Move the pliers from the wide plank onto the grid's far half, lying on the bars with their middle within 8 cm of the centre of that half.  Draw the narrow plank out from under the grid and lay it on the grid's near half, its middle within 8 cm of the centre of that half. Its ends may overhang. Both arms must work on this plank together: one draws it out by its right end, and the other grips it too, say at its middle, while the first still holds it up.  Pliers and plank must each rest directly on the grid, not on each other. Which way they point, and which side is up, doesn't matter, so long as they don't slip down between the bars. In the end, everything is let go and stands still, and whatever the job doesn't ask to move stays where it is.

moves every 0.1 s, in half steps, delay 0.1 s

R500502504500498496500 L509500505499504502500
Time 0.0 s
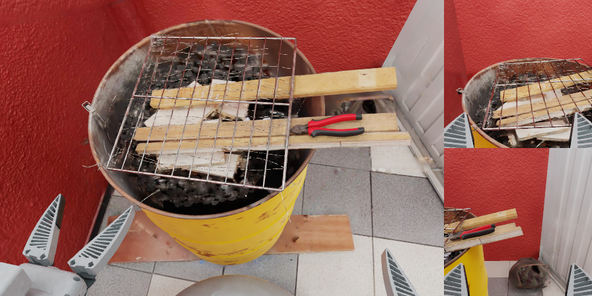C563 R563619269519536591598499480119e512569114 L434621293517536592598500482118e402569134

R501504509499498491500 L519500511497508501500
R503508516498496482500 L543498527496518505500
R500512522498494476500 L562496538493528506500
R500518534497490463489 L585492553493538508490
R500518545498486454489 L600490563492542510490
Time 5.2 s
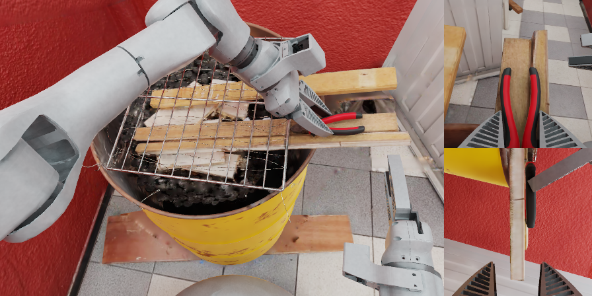C563 R566639313516512598479403515053e561605148 L541641339565575487491491401040e437551284

L502442501
L502462501
L502484501
L501494498
L501496498
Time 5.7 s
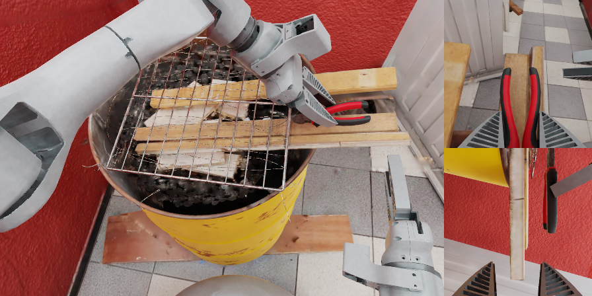C563 R566639313516512598479403515053e561605148 L541633339565575487491491401040e434548285

L501496498
L503496497
L501496498
hold
hold
hold
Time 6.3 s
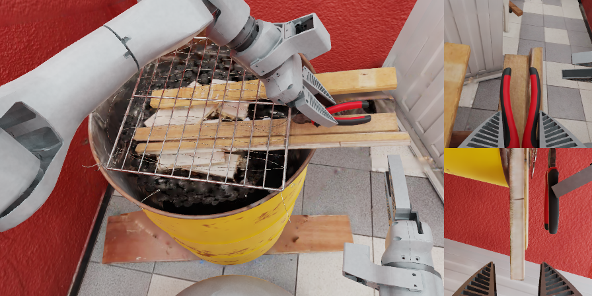C563 R566639313516512598479403515053e561605148 L541633339566574487491491401040e433548285

hold
L490500509501496503490
L478502518501494503490
L450504537502486505490
L429506552504480506490
L410508562504476508490
L400510567503474510490
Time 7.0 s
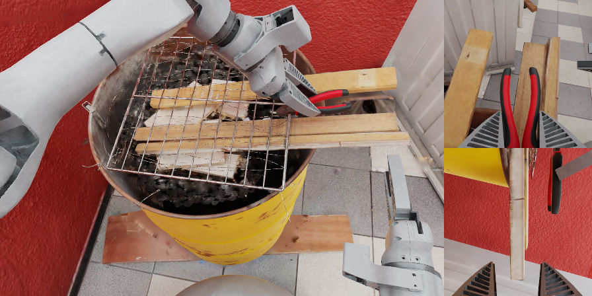C563 R566639313516512598479403515053e561605148 L531633347564577496502493400040e426549285

L399510571505474510490
L399508571505474510490
L399508569505474510490
L399508571505474510490
L398508573505474510490
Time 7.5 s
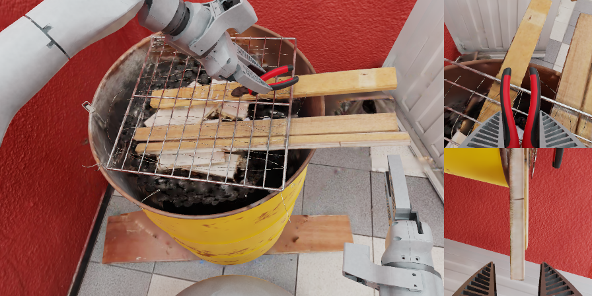C563 R566639313516512598479403515053e561605148 L507634364557581512524497403040e415548285

L395508574505472510490
L398510573505474510490
L404514568505476510490
L423524557504482508490
L441532544504488506490
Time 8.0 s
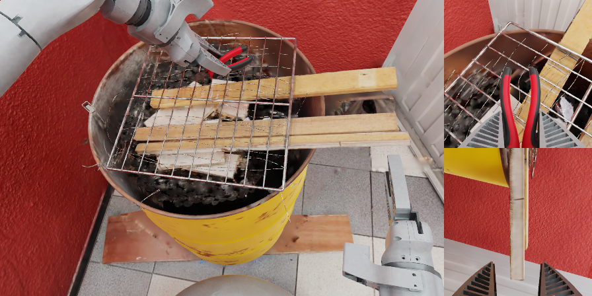C563 R566639313516512598479403515053e561605148 L484637380547585525544502410040e411546284

L465538530503496503490
L478544518
L491536507
L497526503
L497518501
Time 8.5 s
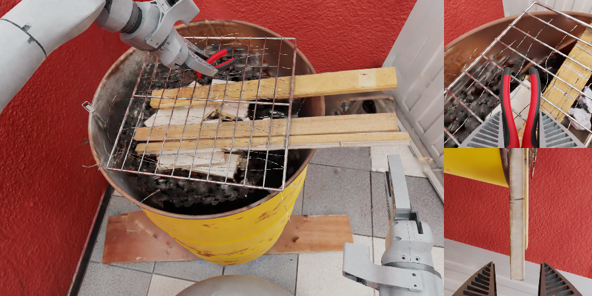C563 R566639313516512598479403515053e561605148 L477645385545585528548503412040e415547285

L497512501
L497508501501500503518
L497506503501500503518
L497504501501502503517
L496504500501500503505
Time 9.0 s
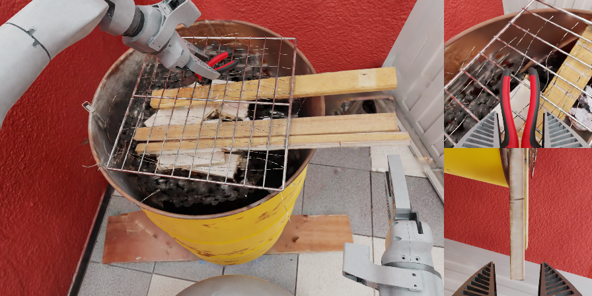C563 R566639313516512598479403515053e561605148 L477647385545585528548504412053e416548285

L495504502
L496504500
L496502500
hold
hold
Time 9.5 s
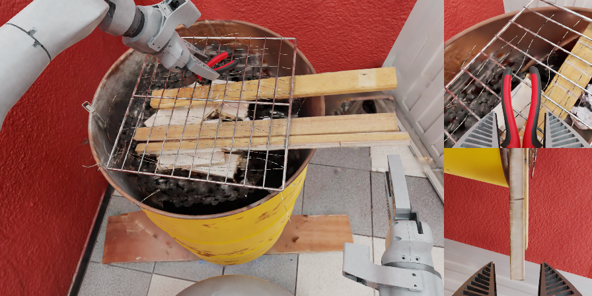C563 R566639313516512598479403515053e561605148 L477647386544585528548505412055e415548285

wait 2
R500502504 L496492499
R502502507 L494482498
R501502513 L489460494501502498500
R504502518 L485442488
R506504524 L485436471501510498500
R505504526 L488440453500520500500
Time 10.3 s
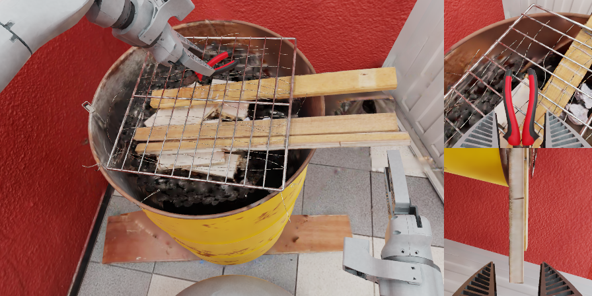C563 R567639316515511598478404515053e561606150 L475639383544585528546505411055e408546283

R505504526 L491452433500532500500
R506504524 L494460421500540500500
R504504523 L493466416503546499500
R504504523 L494466414504546500500
R504504523 L493468412504546501500
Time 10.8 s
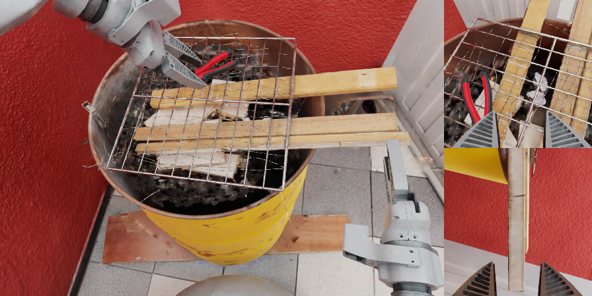C563 R568639322515511598478404515053e561608155 L474629364551585512516505401055e395543279

R504504523 L495468411502548501500
R502504522 L496468419503544499500
R503504520 L496472426503540499500e479468488
R503504516 L496482447502528501496e488464493
R502504511 L502470473504518500500
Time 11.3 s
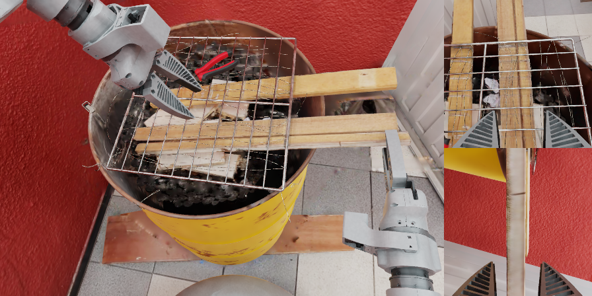C563 R569640327515511598478404514053e560610160 L472624343551586494479505402055e388539275

R500504504 L505478487503510499500
L503492493
L503498497
L503498497
L503498497
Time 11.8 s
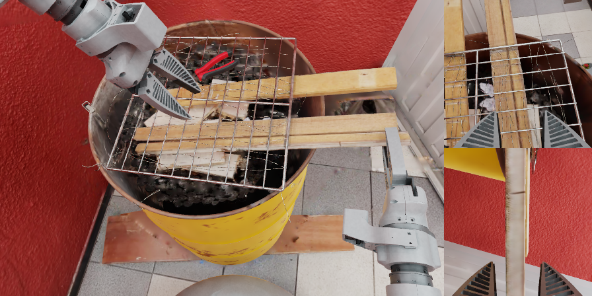C563 R569640328516511598478404514053e560611161 L472621341551586492474507404052e387536275

L503498497
L503498497
hold
hold
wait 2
R500500500498500499460
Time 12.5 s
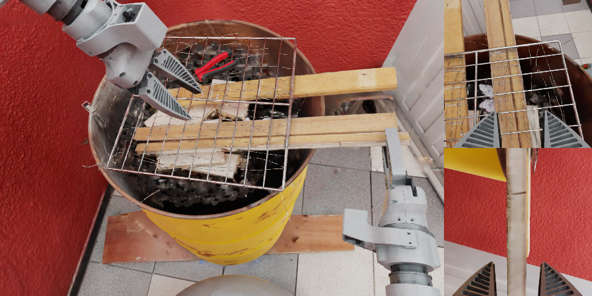C563 R569640328516512598478403515053e560611161 L472621341551585492473507404052e387536275

R500500500498500499460
R500496500501498498467
R500496500501500498479
R502498501500500500479
R503500499500500500479
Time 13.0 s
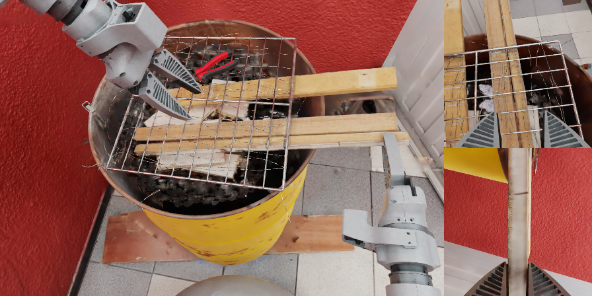C563 R568641328515512598478404515022e561610161 L472621341551585492473507404052e387536275

R511496500
R520494499
R543488495
R561484491
R586476487
R600474484
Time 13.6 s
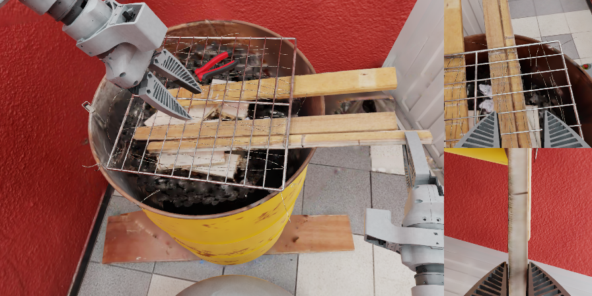C563 R580638327516512598478404515022e566608160 L472621341551585491473507404052e387536275

R607474483
R605482482
R608482481
R610480481
R610480481
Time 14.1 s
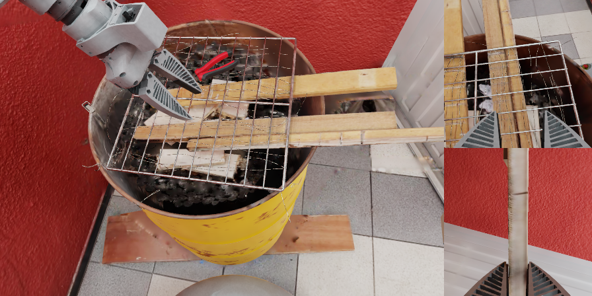C563 R608630324516511598478403515022e578599158 L472621341551585491473507404052e387536275

R607480483
R611480482
R615478484
R615474484
R614470487
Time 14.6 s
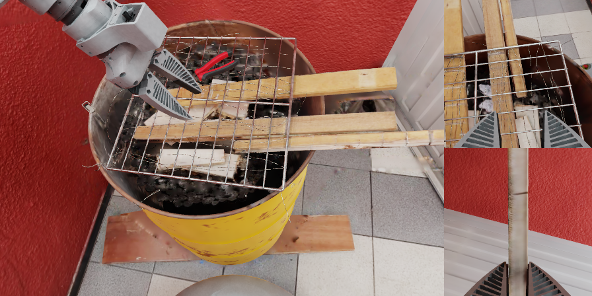C563 R637624319515512598478404515022e588591161 L472621341551585491473507404052e387536275

R616468486
R622464488
R606466491
R590466493
R555474495503502503490
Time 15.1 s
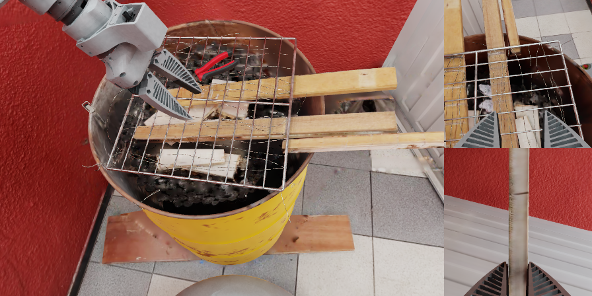C563 R663619315515513598479404516022e596586172 L472621341551585491473507404052e387536275

R530478499504502508490
R509490499504502512490
R503494499503502514490
R499496497502502511490
R501496498501500509490
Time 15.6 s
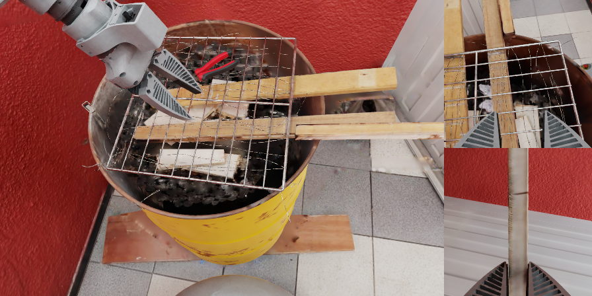C563 R669616314516512598486402514022e597585177 L472621341551585491473507404052e387536275

hold
hold
R500494500
R500496500
hold
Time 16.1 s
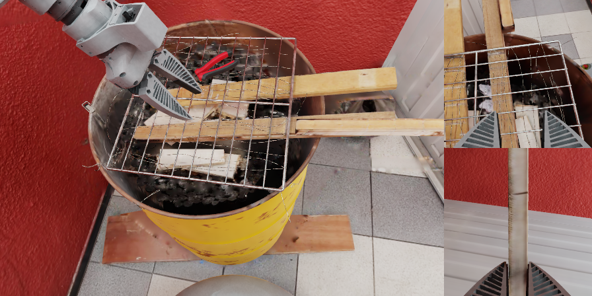C563 R669616314515512598489402514022e597585176 L472621341551585491473507404052e387536275

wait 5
R489500500
R478502502502502501490
R452512501
R432522498502504501490
R405528496502504501490
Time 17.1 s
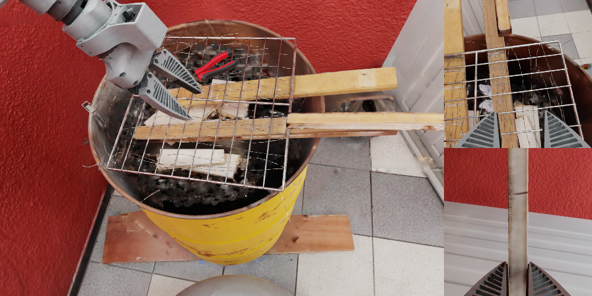C563 R663614315516510598489401512022e595586171 L472621341551585491473507404052e387536275

R391532495504506501490
R379530497504506501490
R377526498504506501490
R372524499504506501490
R374520500504506501490
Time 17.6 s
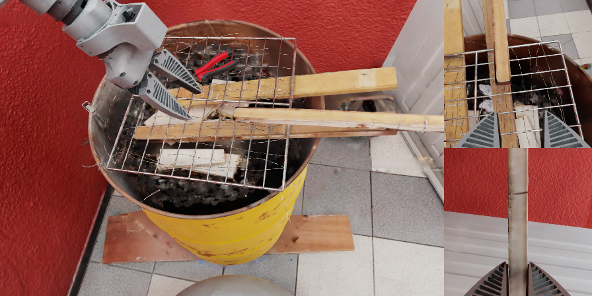C563 R634620316520507598490401509022e585593157 L472621341551585491473507404052e387536275

R378514501506504502490
R383510503506504502490
R383508503504506500490
R383502505504506500490
R382502507506506500490
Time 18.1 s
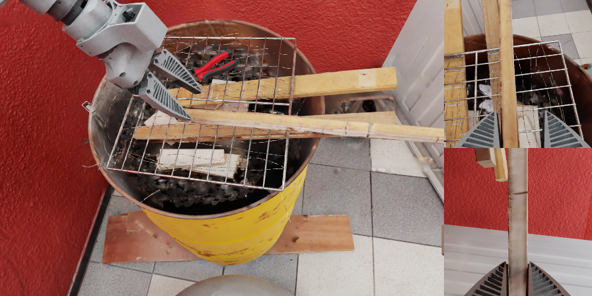C563 R602626317522505597491401507022e572600151 L472621341551585491473507404052e387536275

R384500508506506500490
R384500508506506500490
R386498508508506501490
R390500508507506503490
R395504507506506502490
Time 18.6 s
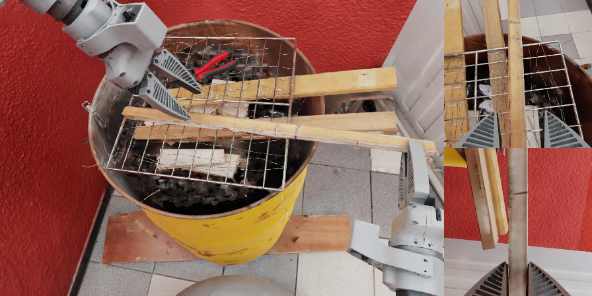C563 R569629318525502597492400504022e556609153 L472621341551585491473507404052e387536275

R412502506504506501490
R431500506504506501490
R456498505
R471498502
R489494500
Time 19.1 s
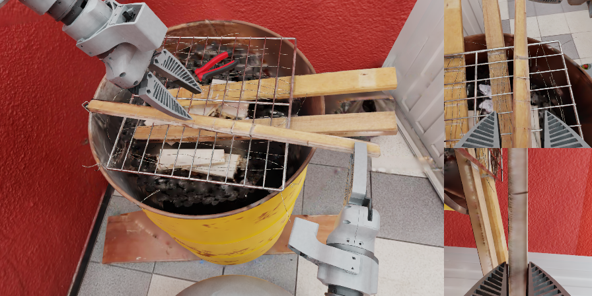C563 R550631320527500596493400502022e542613156 L472621341551585491473507404052e387536275

R498494499
R504494500
R503494499
R503494499
R503496499
hold
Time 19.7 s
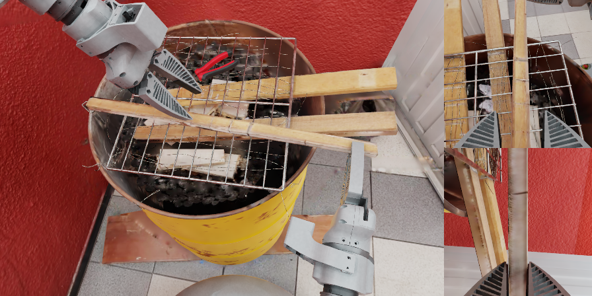C563 R549631320528500596493400502022e541613157 L472621341551585491473507404052e387536275

hold
L504506500
L511512498
L523530496500498500500
L531544490e512500509
L532550489498496499500e514498509
L533532497
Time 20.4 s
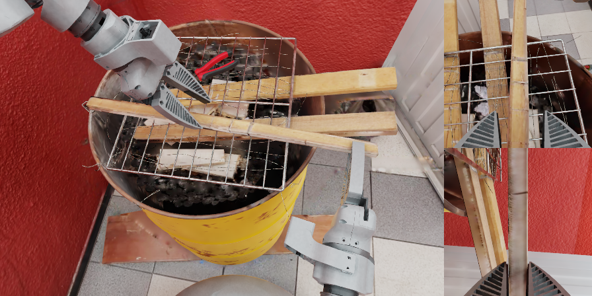C563 R549631320528500596493400502022e541613157 L477628339551585492474506404052e389537276

L527528497
L522532493
L515526495
L507520498
L502512501499498502460e507490505
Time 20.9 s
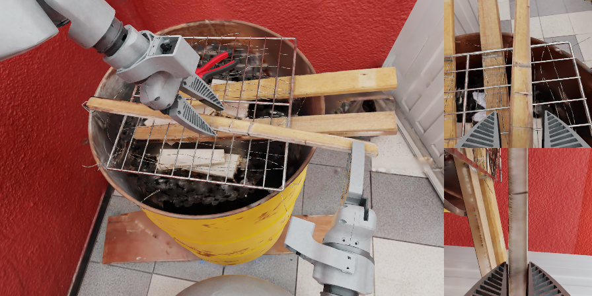C563 R549631320528500596493400502022e541613157 L483634338552585492475507404052e391539277

L499508502499498502460e505488504
L502492507503500499467
L500494504501500498472
L501496503500500500472
R498504499 L499498502500500500472
